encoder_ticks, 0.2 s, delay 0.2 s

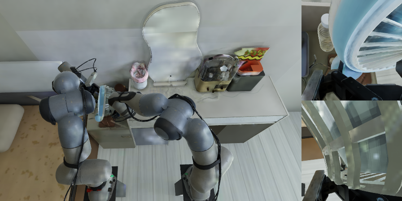R joints 42 37 11 -105 83 166 66, 462 268 244, 13 66 -74, 99 -13 5, 88. L joints 2 33 18 -99 -34 99 -52, 546 364 280, -27 -54 -80, -96 13 25, 87. Camera -122 -17 1369, 51 0 -86, -2 -100 -1
2524,2464,2171,849,2992,3941,2804,88,2072,2423,2255,918,1658,3175,1459,87

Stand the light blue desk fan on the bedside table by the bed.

2563,2566,2158,994,2956,3974,2833,88,2124,2494,2244,971,1652,3131,1523,87
